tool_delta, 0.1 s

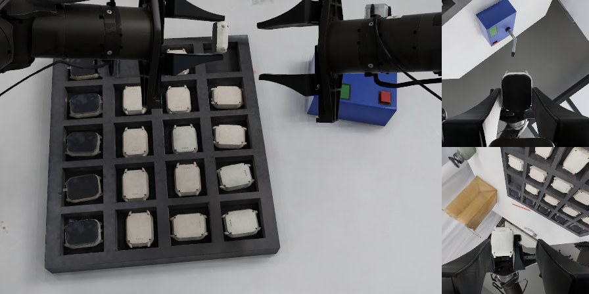R 82 490 350, -82 51 28, 5 54 -84, 52. L 9 488 364, 91 33 23, 1 -58 81, 37. Camera 724, 4 91 41, 100 -5 0

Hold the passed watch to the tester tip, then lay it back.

R493488507507497501501 L488497516500496497489
